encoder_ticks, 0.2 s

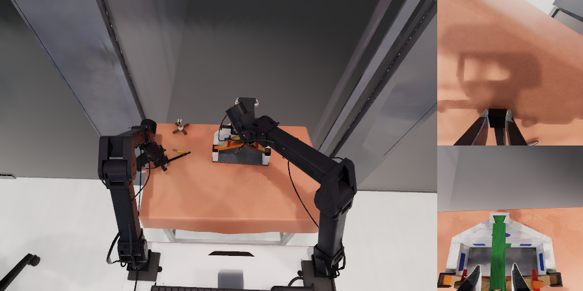R joints 42 108 98 -40 31 32, 435 -43 238, 72 -4 -70, -5 -100 1, 25. L joints 4 119 77 -38 13 -118, 406 285 14, 12 -22 -97, 87 49 0, 16. Camera -172 36 991, 57 2 -82, 3 -100 0
2529,3278,3161,1596,2396,2415,25,2088,3399,2921,1616,2192,710,16

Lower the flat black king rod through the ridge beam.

2520,3277,3167,1587,2362,2380,60,2083,3382,2929,1596,2188,711,0
